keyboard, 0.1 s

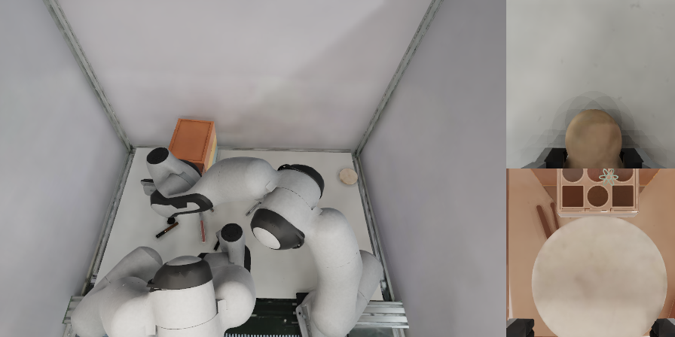R -276 992 528, -1 100 1, 100 1 -10, 78. L -47 1158 349, 0 100 0, -51 0 86, 35. Camera 1181, 2 83 56, 100 -2 0

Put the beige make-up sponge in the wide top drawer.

R> d1 r18 L> x6
